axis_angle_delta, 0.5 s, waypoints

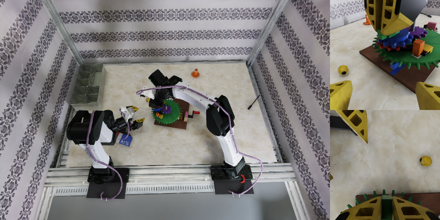R 344 88 124, 12 48 -87, 97 -23 1, 9. L 300 156 86, 53 -83 -18, -85 -53 -3, 65. Camera -177 22 957, 50 0 -87, -2 -100 -1

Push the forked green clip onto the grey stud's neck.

right position: -0.2 -0.8 0.1; rotation: 0.18 -0.55 0.82 1.1; gripper: 0.0
